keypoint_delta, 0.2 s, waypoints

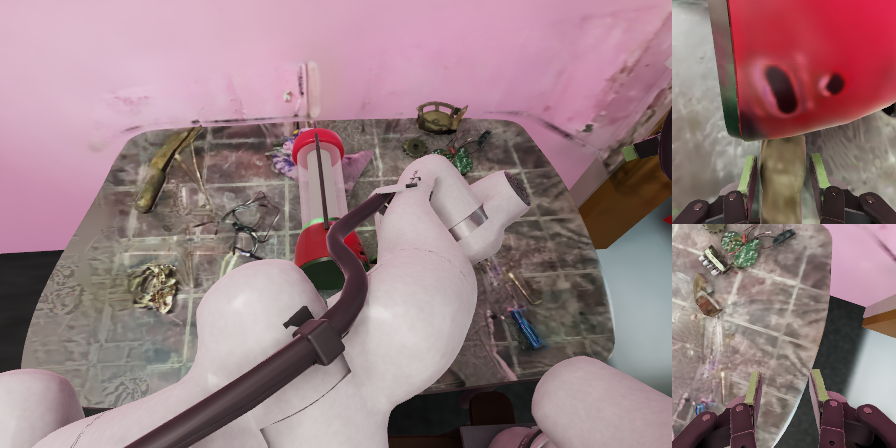R 523 548 482, -18 91 38, 90 0 43, 45. L 100 829 379, -57 82 -5, -10 0 99, 49. Camera 855, 1 86 51, 100 -1 0

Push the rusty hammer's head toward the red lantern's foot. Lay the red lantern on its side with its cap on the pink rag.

R500499499504500503496500499 L500502500497499516501499483
